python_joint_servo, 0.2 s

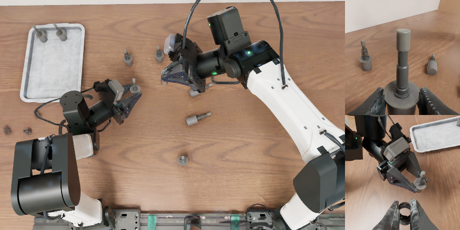R joints 27 105 93 -41 -51 -35, 342 67 258, 0 87 -50, 99 -8 -15, 13. L joints 10 99 26 52 58 14, 362 170 117, 63 -75 -20, -75 -65 7, 26. Camera 28 39 888, 32 2 -95, 0 -100 -2
right.servo_j([0.470, 1.833, 1.630, -0.713, -0.897, -0.619])
right.gripper.move(0.013)
left.servo_j([0.168, 1.735, 0.457, 0.910, 1.010, 0.239])
left.gripper.move(0.026)

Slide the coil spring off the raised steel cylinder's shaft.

right.servo_j([0.505, 1.935, 1.672, -0.635, -0.954, -0.235])
right.gripper.move(0.000)
left.servo_j([0.312, 1.772, 0.524, 0.968, 0.877, 0.181])
left.gripper.move(0.000)
